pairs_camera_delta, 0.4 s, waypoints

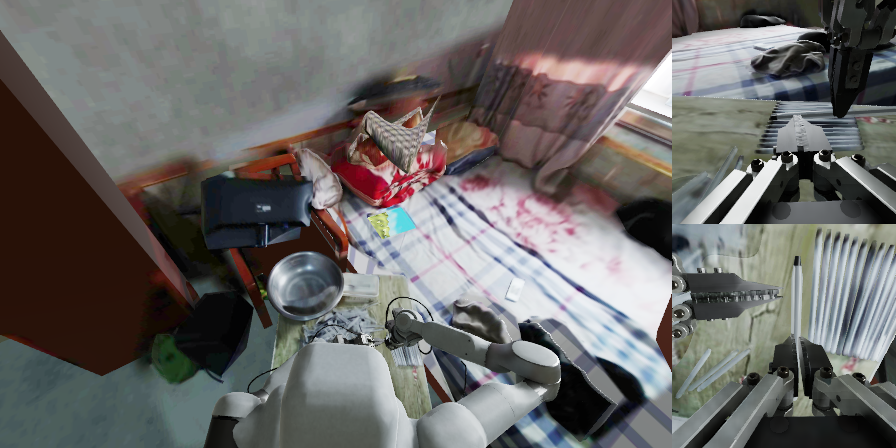R 235 529 1182, -2 66 75, 97 -15 16, 7. L 207 505 1207, 94 1 35, 23 74 -64, 0. Camera 1327, 2 -66 -75

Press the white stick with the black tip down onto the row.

R: position x=+0 y=+0 z=+0 rotation rx=+0.0 ry=+0.0 rz=-0.1 grip=-7 | L: position x=+10 y=+1 z=+2 rotation rx=+0.2 ry=-0.1 rz=+0.6
